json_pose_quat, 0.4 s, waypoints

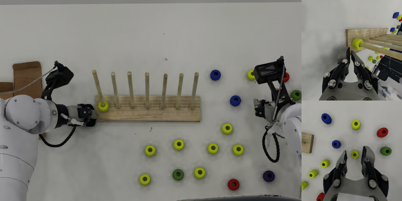R 538 -283 45, 58 10 -81, 17 -99 -1, 42. L 544 160 18, 21 -64 -74, -7 -76 64, 0. Camera 190 40 1052, 35 -3 -94, -8 -100 0
{"right": {"position": [0.538, -0.283, 0.045], "rotation": [0.029, -0.947, -0.080, -0.309], "gripper": 0.042}, "left": {"position": [0.544, 0.160, 0.018], "rotation": [0.343, 0.933, 0.005, 0.111], "gripper": 0.000}}

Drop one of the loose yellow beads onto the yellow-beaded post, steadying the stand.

{"right": {"position": [0.538, -0.282, 0.021], "rotation": [0.028, -0.947, -0.080, -0.309], "gripper": 0.041}, "left": {"position": [0.543, 0.160, 0.016], "rotation": [0.343, 0.933, 0.005, 0.110]}}
